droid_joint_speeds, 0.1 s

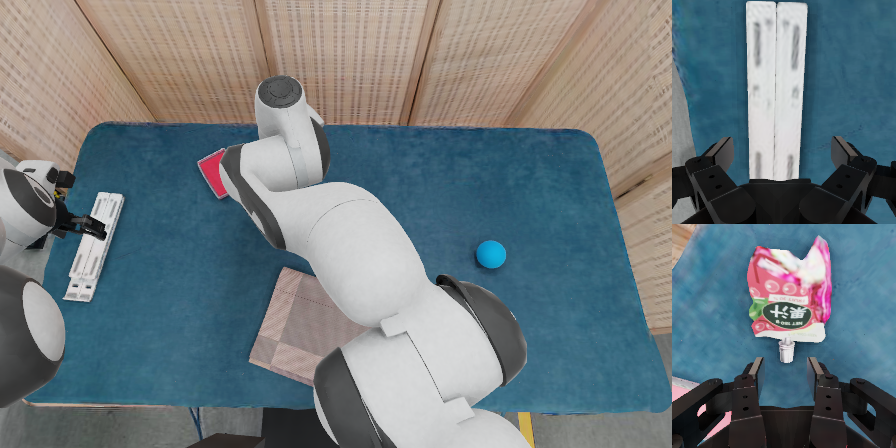R joints 32 57 -4 -67 9 133 22, 692 155 71, 12 12 -99, -65 -74 -17, 38. L joints 7 32 27 -116 -23 143 3, 495 582 70, 0 0 -100, 2 -100 0, 85. Camera 249 -6 873, 37 3 -93, 8 -100 0

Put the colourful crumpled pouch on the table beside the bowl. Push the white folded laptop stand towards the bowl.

[0.01, 0.21, 0.01, 0.14, 0.00, 0.07, 0.11, 0.55, 0.19, 0.23, -0.13, 0.07, -0.12, 0.15, 0.34, 0.00]
